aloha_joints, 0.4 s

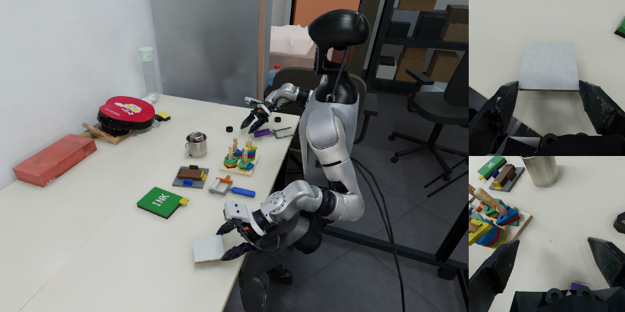R joints -9 -45 -4 -10 36 49 46, 289 -175 54, 50 66 -57, 62 -73 -30, 83. L joints 26 18 49 -41 -39 63 2, 171 364 41, 71 40 -58, 49 -87 0, 70. Camera -16 792 627, 28 -77 -57, -94 -35 0
[0.448, 0.310, 0.856, -0.718, -0.676, 1.091, 0.037, 0.84, -0.152, -0.792, -0.069, -0.167, 0.623, 0.862, 0.802, 1.00]

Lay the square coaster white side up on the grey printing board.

[0.445, 0.308, 0.862, -0.728, -0.681, 1.092, 0.044, 0.58, -0.152, -0.792, -0.069, -0.167, 0.623, 0.862, 0.802, 1.00]
